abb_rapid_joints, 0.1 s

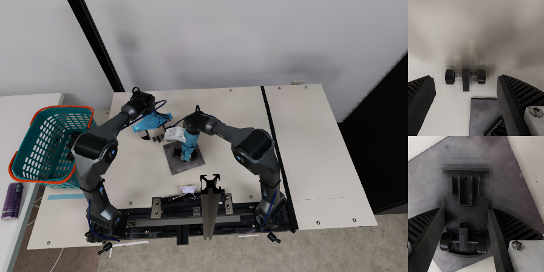R joints 41 111 -76 12 53 -42, 268 12 165, -1 22 -98, 98 -20 -6, 49. L joints -23 111 -84 0 65 -43, 356 136 189, 5 -1 -100, 35 -94 3, 68. Camera -172 -49 1061, 50 -2 -86, -5 -100 -1
T_ROB_R: MoveAbsJ [40.7,110.8,-76.5,12.1,53.0,-42.4], vmax, fine, tool0;
T_ROB_R: g_MoveTo 49.0;
T_ROB_L: MoveAbsJ [-23.2,110.5,-83.6,0.5,65.0,-43.1], vmax, fine, tool0;
T_ROB_L: g_MoveTo 68.1;

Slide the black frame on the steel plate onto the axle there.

T_ROB_R: MoveAbsJ [40.7,110.8,-76.5,12.1,53.0,-42.5], vmax, fine, tool0;
T_ROB_R: g_MoveTo 37.8;
T_ROB_L: MoveAbsJ [-23.3,112.7,-83.7,0.8,64.4,-42.9], vmax, fine, tool0;
T_ROB_L: g_MoveTo 68.3;
